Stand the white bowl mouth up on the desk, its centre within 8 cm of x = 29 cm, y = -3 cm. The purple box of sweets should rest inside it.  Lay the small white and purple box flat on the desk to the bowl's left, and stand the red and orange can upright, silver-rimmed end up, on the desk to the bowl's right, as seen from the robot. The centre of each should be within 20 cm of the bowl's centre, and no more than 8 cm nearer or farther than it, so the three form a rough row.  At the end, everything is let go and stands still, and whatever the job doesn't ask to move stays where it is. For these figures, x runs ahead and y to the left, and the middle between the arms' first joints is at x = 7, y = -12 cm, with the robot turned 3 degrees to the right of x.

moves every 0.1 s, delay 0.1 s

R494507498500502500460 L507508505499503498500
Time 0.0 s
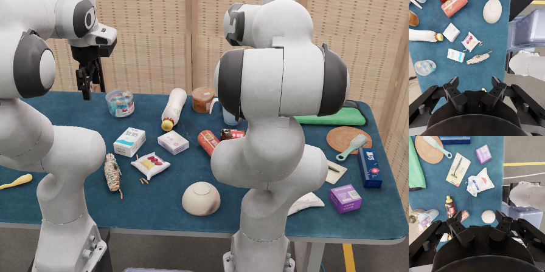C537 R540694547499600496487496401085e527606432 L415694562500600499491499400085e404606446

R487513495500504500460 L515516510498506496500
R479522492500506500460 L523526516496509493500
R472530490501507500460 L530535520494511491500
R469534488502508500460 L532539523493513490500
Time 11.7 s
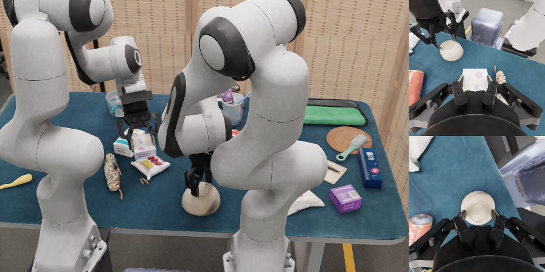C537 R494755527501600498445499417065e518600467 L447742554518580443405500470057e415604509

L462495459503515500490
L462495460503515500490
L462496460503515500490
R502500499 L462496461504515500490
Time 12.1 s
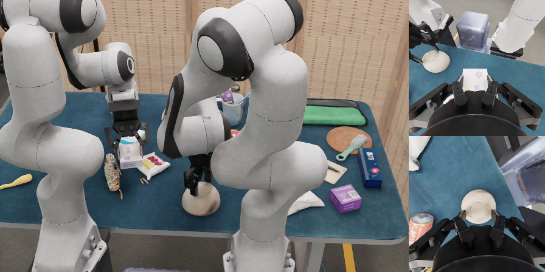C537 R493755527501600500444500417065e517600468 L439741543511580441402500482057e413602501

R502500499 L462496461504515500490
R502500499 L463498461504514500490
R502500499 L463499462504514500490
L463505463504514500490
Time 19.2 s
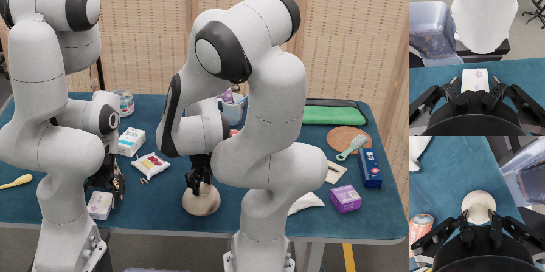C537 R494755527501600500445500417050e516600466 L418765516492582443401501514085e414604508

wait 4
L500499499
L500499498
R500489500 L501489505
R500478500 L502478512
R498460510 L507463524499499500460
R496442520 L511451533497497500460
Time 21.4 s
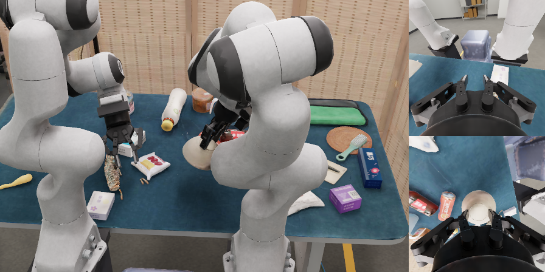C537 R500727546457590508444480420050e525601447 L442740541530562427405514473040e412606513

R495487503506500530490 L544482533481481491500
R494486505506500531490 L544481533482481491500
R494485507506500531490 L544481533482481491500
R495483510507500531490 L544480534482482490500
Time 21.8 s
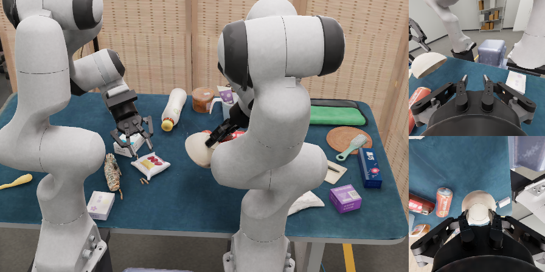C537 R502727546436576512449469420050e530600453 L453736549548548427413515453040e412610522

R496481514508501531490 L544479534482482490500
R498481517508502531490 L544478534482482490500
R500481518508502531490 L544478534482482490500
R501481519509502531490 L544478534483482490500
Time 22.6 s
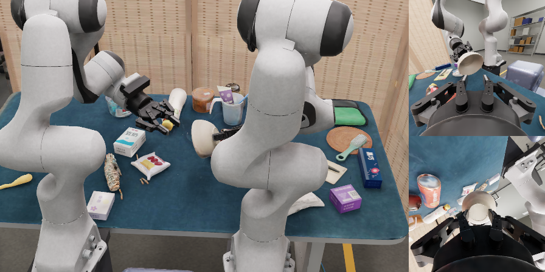C537 R506723550407532519467451419050e539601480 L474726566579519442440509421040e412618532

R502485518508502520490 L527483523489490492500
R501483517508502517490 L524483521490491492500
R500481516508502516490 L523483521491492492500
R501480515508502514490 L521484519492493493500
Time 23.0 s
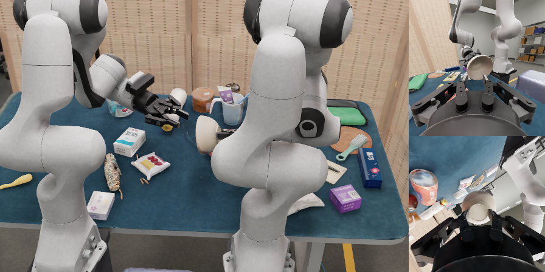C537 R507724551404519520473448419050e542604492 L480723570585512449448505415040e412619534

R501480515507502513490 L518486516493494493500
R501480514507502511490 L516487515494495494500
R500480514507503510490 L514488514495496494500
R500480513507503510490 L514488513495496494500
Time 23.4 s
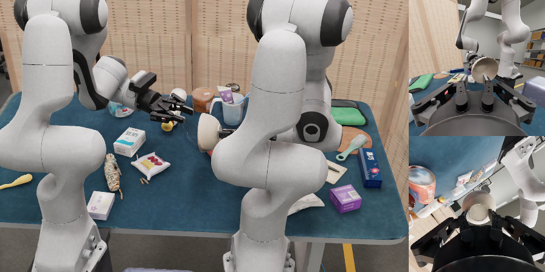C537 R508724552403511521477447419050e544607499 L483722573588507453453502412040e412620535

R500480512507503510490 L514488513495496494500
R500480512507503509490 L514488513495496494500
R500481512506502508490 L512489511496497494500
R500481512506502506490 L509490509497499495500
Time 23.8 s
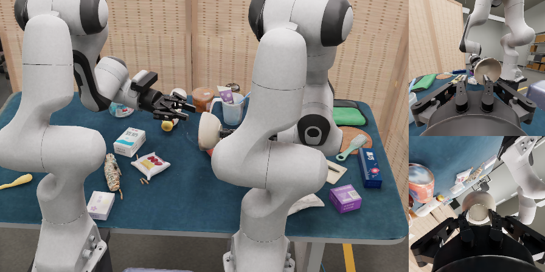C537 R508723553403507521478446418050e545608502 L485721575590505457457500410040e412620535

R499480511506502505490 L507491508497499495500
R499480511506502505490 L507491508498499495500
R498482509505502504490 L507491507498500495500
R498488505504501502490 L507491507498500495500
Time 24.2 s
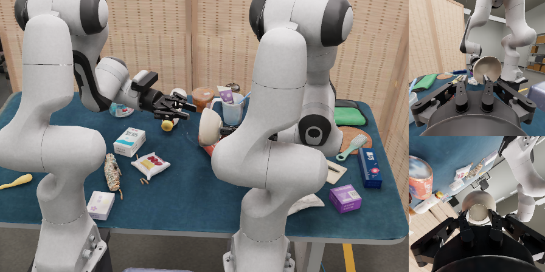C537 R509720555403501523479448417050e546609503 L486720576590503457457499410040e412621536

R498493502 L506493506498500496500
R497496500 L504497505
R497497499 L502499503
R498498499
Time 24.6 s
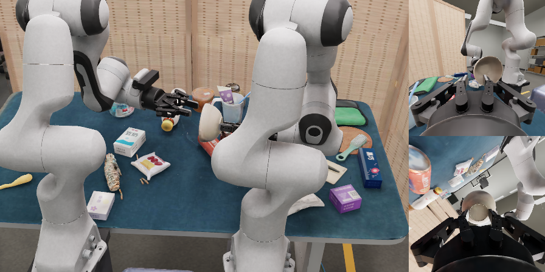C537 R508719556403500524480450416050e545609503 L487718577590500457457500410040e412622537

R499499499
hold
R500501498
R500501498
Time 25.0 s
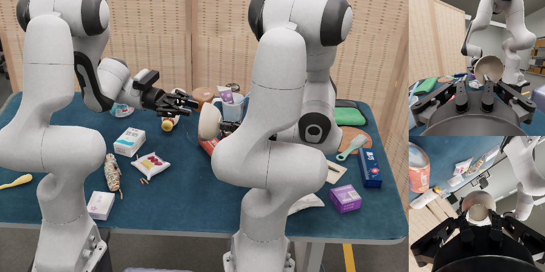C537 R508718556403500523480450415050e545608502 L487718577590499457457499410040e412622537

R499501498
hold
hold
hold
hold
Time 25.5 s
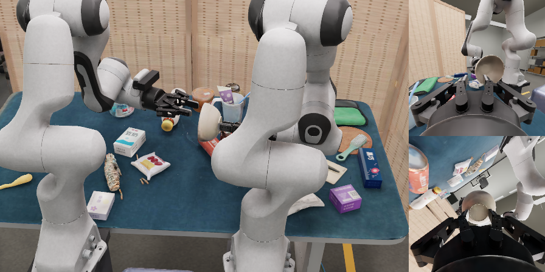C537 R508718555403500523480450416050e545608502 L487718577590499457457499410040e412622537

hold
L507497495
L514494491
L521494488
L524495485
L523497484502500503500
L516500487502499503500
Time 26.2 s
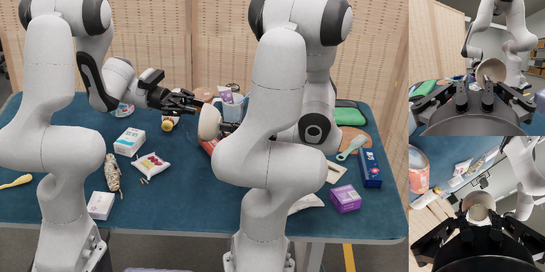C537 R508719556403500523479450416050e545608502 L494716575590497456456500410040e414622536

L512501489502499503500
L509502491501498503500
L509503491501498503500
L510504491501498503500
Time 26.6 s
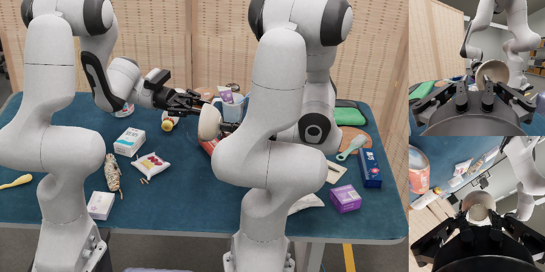C537 R508719556403501523479450416050e545608502 L497716574590497456456500410040e415621535

L508503492501499503500
L508503492502499503500
L508503492502499503500
L507503492502498503500
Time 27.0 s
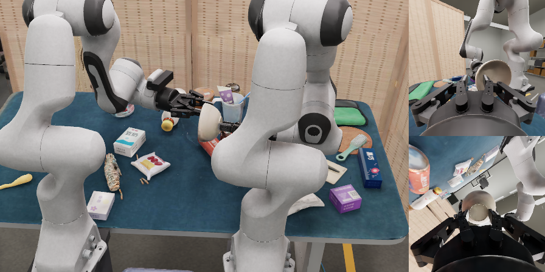C537 R508719556403501524479450416050e545608502 L499716573590498456456500410040e416621535

L505503493501498503486
L503503493501499503486
L502504494501499503489
L501504495502499503500
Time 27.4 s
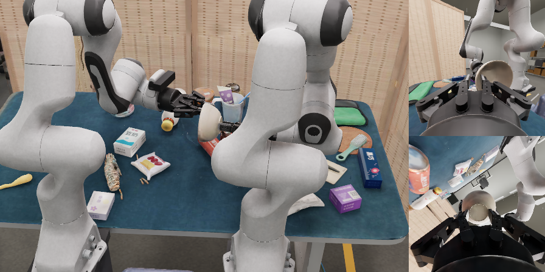C537 R508718556403501524479450416050e545608502 L500716572590498456456500410027e416620535

L501504495502499503500
L501502496
L501501497
hold
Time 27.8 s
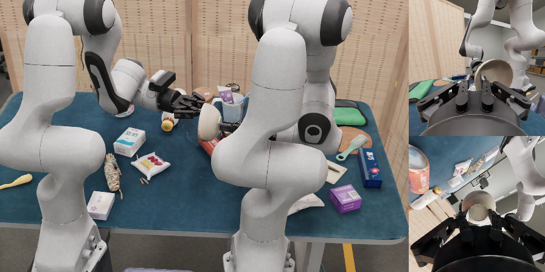C537 R508718556403500523480450416050e545608502 L500716571590500457457499410026e417620534

hold
hold
hold
L500501501500500499474
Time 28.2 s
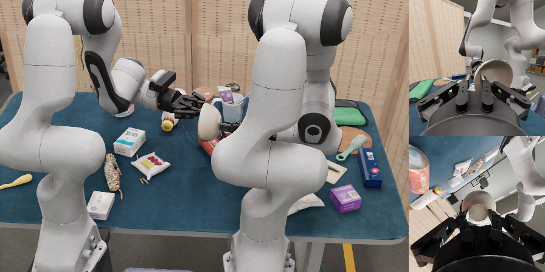C537 R508719556403501523480450416050e545608502 L501716571590501457457499410026e417619533

L500501501500500499474
L500501500500500499477
L500501500500500499487
L500501500499500499492
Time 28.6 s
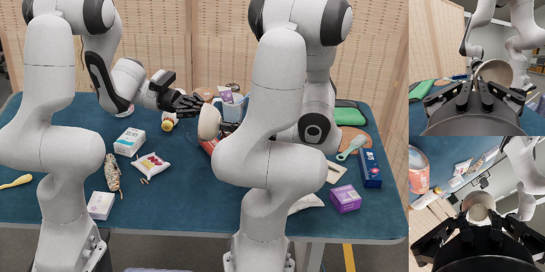C537 R508719556403500524479449416050e545608502 L501716571591501458458500409008e417619533

L500500500499500500492
L500500500499500500492
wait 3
L499500500
L499500500
L499500500
L499500500
L499500500
R501500499500500500521 L499500500
R501500499500500500521 L499500499
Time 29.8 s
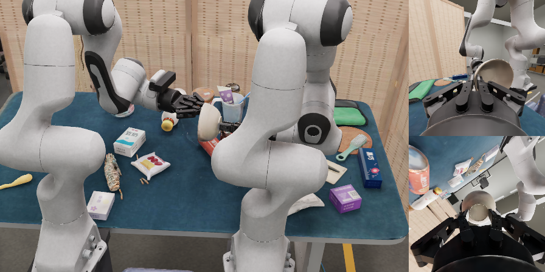C537 R508719556403500524479449416050e545608502 L501716571591501458458500409008e417619533

R501500499500500500520 L499500500
R501501499499500500511 L500498500500501499494
R501502499 L500497501501501499494
R500502499 L500497502501500499494
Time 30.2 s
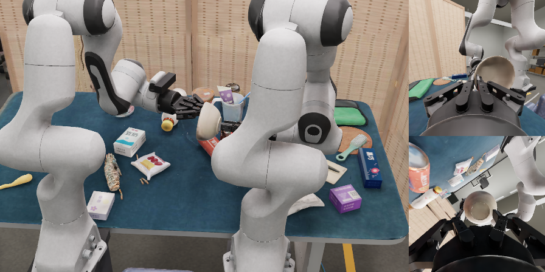C537 R508718556403500524479450416070e545608502 L501717570591500457457498409006e417619533

R500502499 L500498502
L500498502
L500498502
L500498502
L500499502
hold
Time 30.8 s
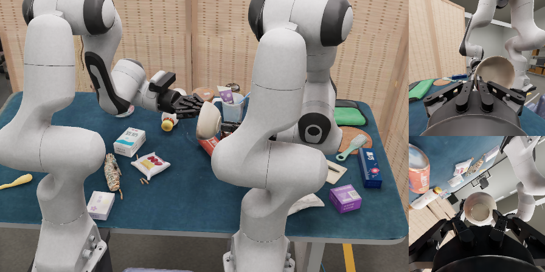C537 R508718556403501524479450416070e545608502 L501717571591500458458499409006e417619533

R511501497 L497502497503501503494
R522501494 L493504493504502507494
R536502491501499499515 L487508487507503514494
R545502491502498498515 L481512482510504521494
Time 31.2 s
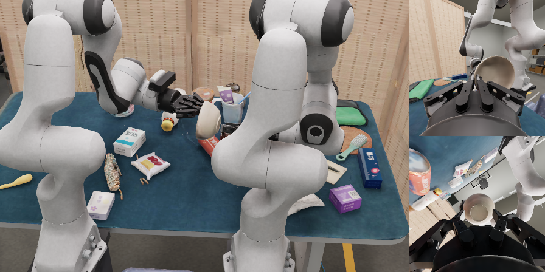C537 R512719553403502523479449416074e547608501 L500717571590504457456500410006e416618531

R549503491504496494512 L477513477511504526494
R548505490505493492500 L475513473512504528494
R546507490507490488500 L474512471512504529494
R544510489509488486500 L474512470513503529494
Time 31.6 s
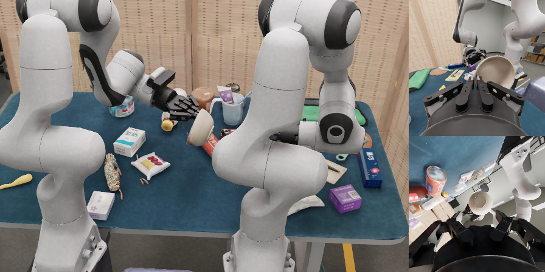C537 R524721550402509520478452415085e550608500 L495721567585525454453499412006e416612524

R544514489509487483500 L473513471513503529494
R544516489510487482500 L472513471513503529494
R545516489510486481500 L471513472513503528494
R545515489510486481500 L471513473513503528494
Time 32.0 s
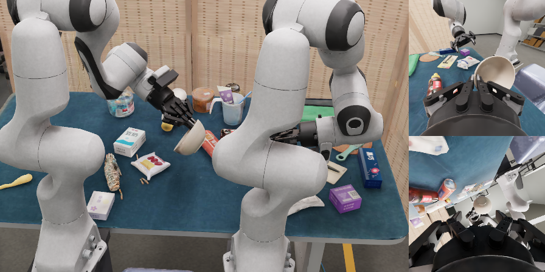C537 R539726545404527507483463409085e551608499 L488725559571554454449495414006e416605509

R546515489510487481500 L471513474513503528494
R545514489510487481500 L472513474514503528494
R545512489510487481500 L472513475514503527494
R545511488510487481500 L472512476515503527494
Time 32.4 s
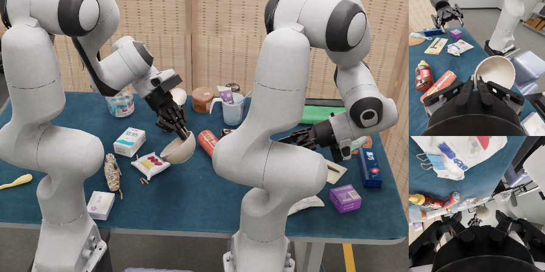C537 R553732541411545498489473404085e552608498 L481729553552574458447489416006e416601498

R544510488510487482500 L471512477515502527494
R544510488510486482500 L471512478515502527494
R544510488510486482500 L471511478515502526494
R544511489510486481500 L472511479516503526494
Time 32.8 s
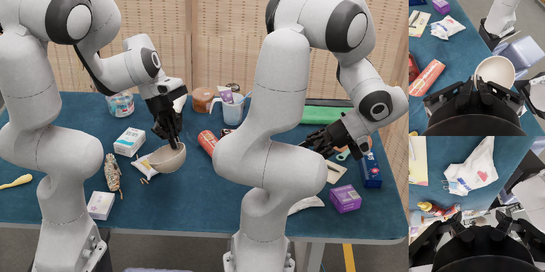C537 R566736537422562491497482402085e552607496 L473733546528589464446483417006e415600488

R544510489510487481500 L472511480516503525494
R543510488510487482500 L473512481516503525494
R542510487510486482500 L476519483515503522494
R541510486510486482500 L479527486514502519494
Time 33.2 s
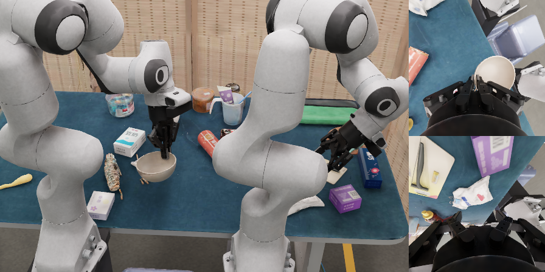C537 R581741534437577487507489401085e552606494 L466737540501596474447478418006e416599482

R540511486510486482500 L484537491511501513494
R536510486509487483500 L489541495508501508494
R525507489508490488500 L494536499505500504494
R520505491507491490500 L498533502
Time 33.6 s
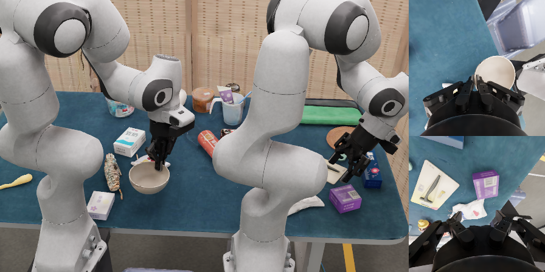C537 R593744531452587487516494402085e552606492 L462745536490598481448479417006e418600482

R517504492506492491500 L500529503
R516504492506492491500 L502525504
R513503493505493493500 L502522503
R510502494505494494500 L503518502
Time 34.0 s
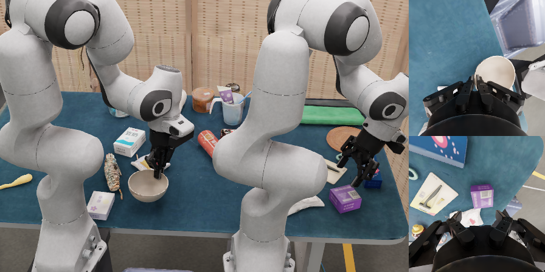C537 R600747529462592488523496403085e552605490 L461752536488598482449478417006e420601491

R508501495504495495500 L503515502
R507500496504496496500 L503513502
R506500496504496496500 L503512503
R507500496504495496500 L503511503
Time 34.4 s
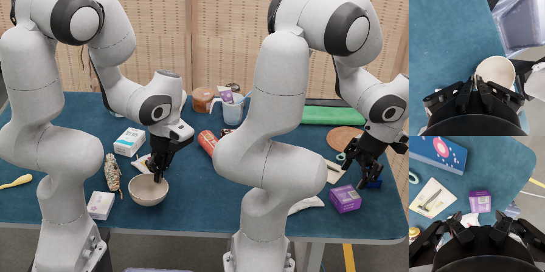C537 R603748528467594488525497403085e552605490 L461755536488598481449478417006e421601495

R507500495503495496500 L503511503
R504499496503496497500 L503509503
R501499497503497498500 L503507503
R499498498502498499500 L503506504
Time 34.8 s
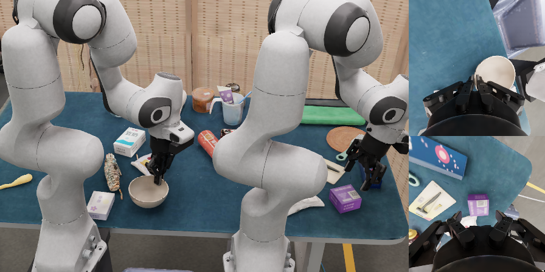C537 R605749527470595489528498404085e552605490 L461757536488598482449478417006e422602497

R498498498 L503505504
R498497499 L504504504
R498497499 L504504504
R498497499 L503504503
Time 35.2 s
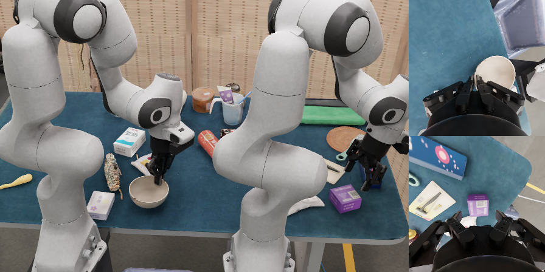C537 R605749527471595489529498404085e552605489 L462757537488598483449479417006e422602498

R498498499 L502503502
L501502501
hold
hold
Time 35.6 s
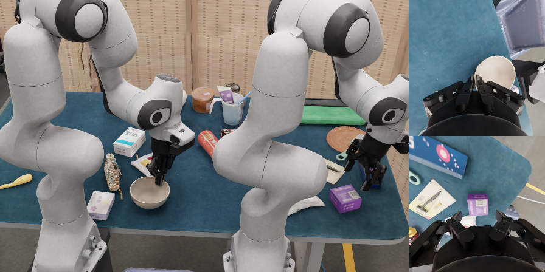C537 R605748526471595490529499404085e551604488 L462758537489598483449480416006e422602499

hold
hold
hold
hold
hold
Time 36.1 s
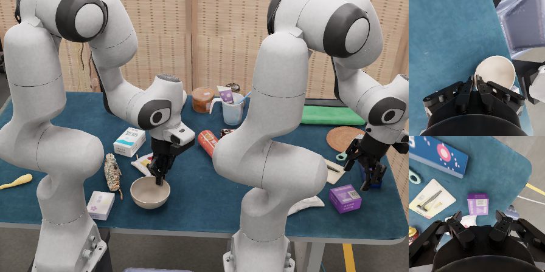C537 R604748527471595490530499404085e551604488 L462758537489598483449480416006e422602499

hold
L499500500500500500528
L499500500500500500528
L499500500500500500527
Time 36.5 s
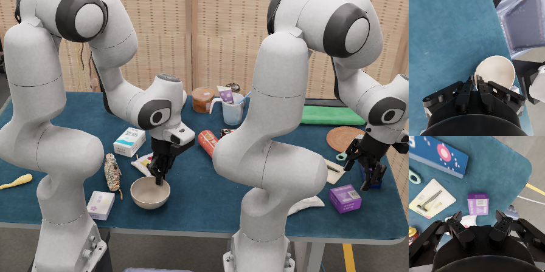C537 R604748527471595490530499404085e551604488 L462758537489598483449480416012e422602499

L499500500500500500517
L499500500500500500508
hold
hold
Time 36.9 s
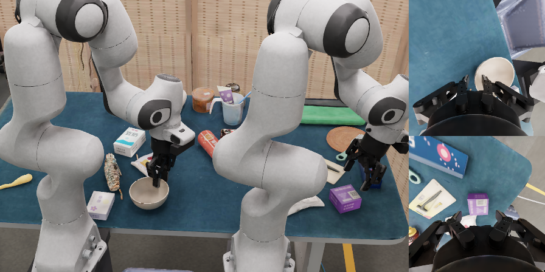C537 R604748526471595490530499404085e551604488 L462758537489598483449480416034e422602498

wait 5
L501488501
L502476503
L507457507
L512441511500502500500
L523444513502504499500
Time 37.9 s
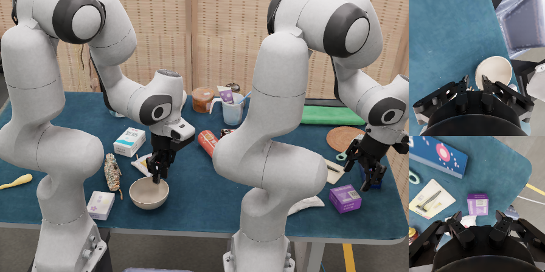C537 R604748526471595490530499404085e551604488 L463754539489598482450479416034e421601495

L532453513503507498500
L540471510503508498500
L544486508502509499500
L546496509502510500500
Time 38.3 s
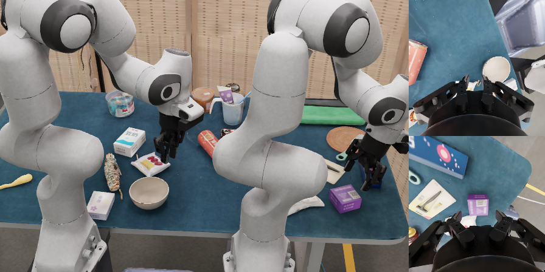C537 R605748527471595490530499405085e551604488 L472740546490599489444485419034e420600487

L548501511502510501500
L550505512504510502500
L552506513505510503500
L553507513508510504540
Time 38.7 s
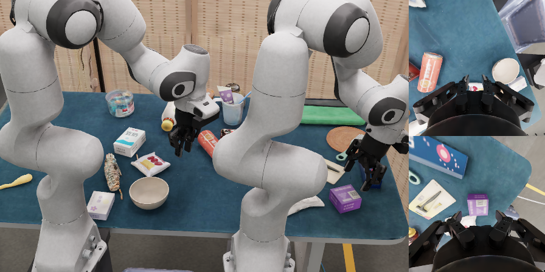C537 R605748527471595490530499404085e551604488 L481739551487599496436488424034e422601492

L554508513510511504540
L552508513513512506540
L550508512515512507539
L545508511517511509530
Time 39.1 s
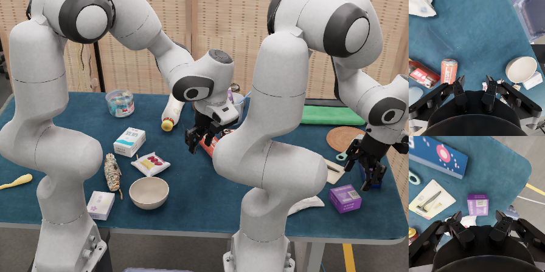C537 R605748527471595490529499404085e551604488 L495741557482597514426495433064e428605503

L540508511518511510521
L536507510519510511512
L532507510518509510500
L526505507514506508500
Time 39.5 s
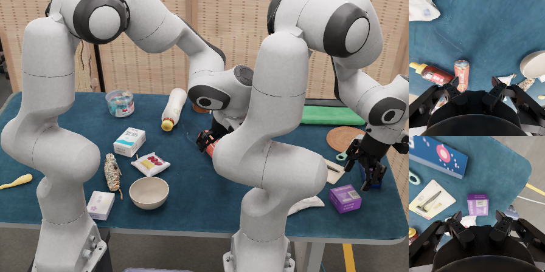C537 R605748527471595490529499404085e551604488 L503742561475591532419499441085e434608508

L522504506512505507500
L519503506510504506500
L517502506510504505500
L517501504509504505500
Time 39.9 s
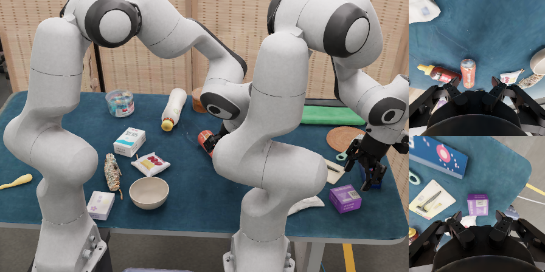C537 R605748527471595490529499404085e551604488 L508744563472585544415499447085e440612510

L515501502508503504500
L515500501508502504500
L515500502508503504500
L514500501507502503500
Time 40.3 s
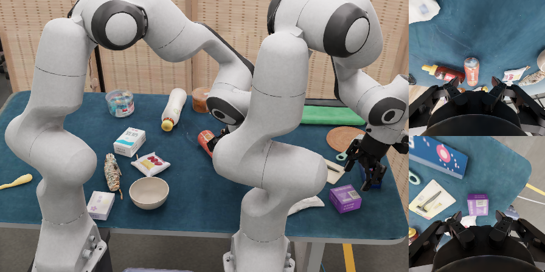C537 R605748527471595490529499404085e551604488 L511744565470580552413499451085e443614511

L512500500505501502500
L509499498503500501500
L508498498
L507498498
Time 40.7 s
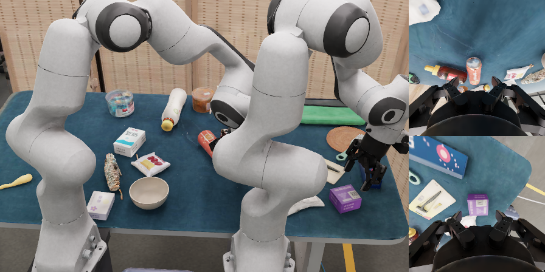C537 R605748527471595490529499404085e551604488 L512745565470578555412500452085e445615512

L506498498
L506498497
L504499497
L502500499
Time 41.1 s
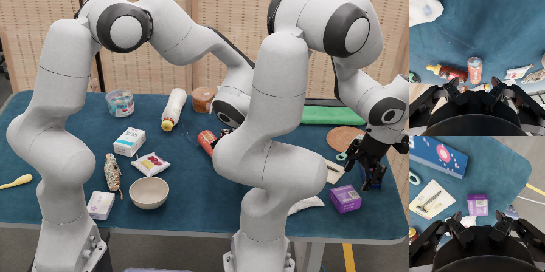C537 R605748527471595490529499404085e551604488 L513744565469577556412500452085e446616512

hold
hold
hold
hold
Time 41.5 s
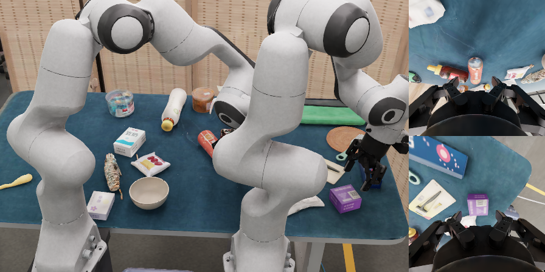C537 R605748527471595490529499404085e551604488 L514744565469577556413500452085e447616512

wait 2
L499509501
L498517503
L495527509
L493533515
